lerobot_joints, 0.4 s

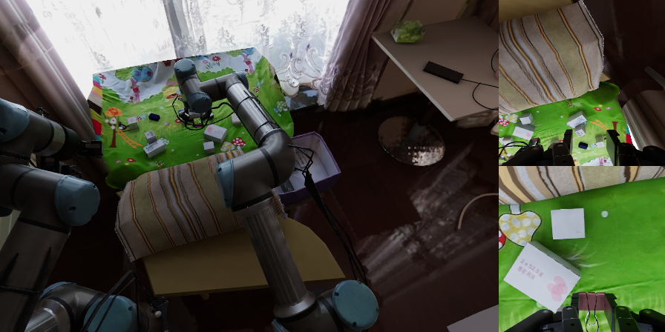R joints 111 -28 34 -100 -91 15, 777 137 205, 8 1 -100, -12 99 0, 31. L joints 72 -125 112 -102 -82 -15, 377 360 542, 45 0 -89, 2 100 1, 41. Camera -129 -37 1179, 57 -3 -82, -6 -100 -1
{"right_j1.pos": 111.4, "right_j2.pos": -27.9, "right_j3.pos": 33.8, "right_j4.pos": -100.0, "right_j5.pos": -91.4, "right_j6.pos": 14.6, "right_grip.pos": 36, "left_j1.pos": 71.6, "left_j2.pos": -125.2, "left_j3.pos": 112.2, "left_j4.pos": -102.4, "left_j5.pos": -81.8, "left_j6.pos": -15.0, "left_grip.pos": 46}

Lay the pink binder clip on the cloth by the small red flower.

{"right_j1.pos": 110.9, "right_j2.pos": -28.7, "right_j3.pos": 34.9, "right_j4.pos": -100.5, "right_j5.pos": -91.3, "right_j6.pos": 14.2, "right_grip.pos": 0, "left_j1.pos": 71.6, "left_j2.pos": -125.2, "left_j3.pos": 112.2, "left_j4.pos": -102.4, "left_j5.pos": -81.8, "left_j6.pos": -15.0, "left_grip.pos": 46}
